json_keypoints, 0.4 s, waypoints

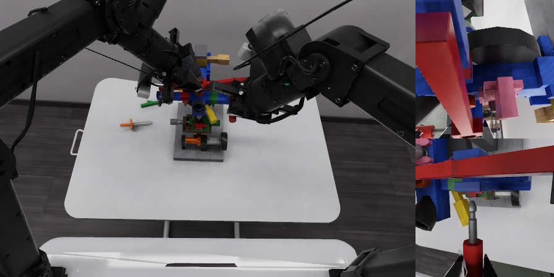R 301 -63 263, 28 37 -89, -2 -92 -39, 14. L 372 7 262, 4 -65 -76, 100 -2 7, 22. Camera 0 -1 700, 48 -2 -88, 1 -100 3
{"right": {"points": [267.1, -107.6, 369.5, 301.3, -47.9, 269.8, 300.7, -78.9, 256.7]}, "left": {"points": [367.1, 85.0, 353.7, 392.7, 7.0, 263.7, 351.2, 7.8, 260.8]}}

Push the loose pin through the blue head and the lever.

{"right": {"points": [266.9, -107.6, 369.2, 301.1, -54.1, 266.9, 300.8, -72.5, 259.1]}, "left": {"points": [364.3, 85.3, 353.2, 379.7, 9.6, 260.8, 359.7, 10.0, 259.3]}}
